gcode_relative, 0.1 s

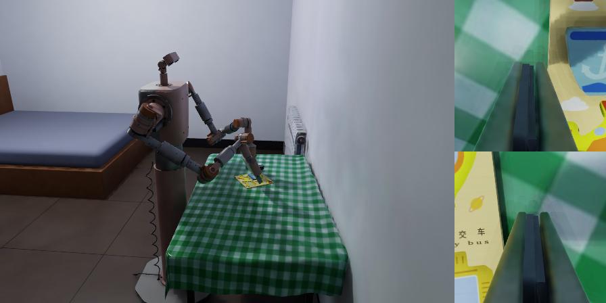R 518 -6 44, 41 14 -90, 37 -93 3, 0. L 441 188 43, 1 -2 -100, 48 -88 2, 0. Camera 513 -1776 863, -10 93 -34, 99 10 0

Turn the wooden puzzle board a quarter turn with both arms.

T2 G91 G1 X-0.5 Y-0.2 Z-0.5
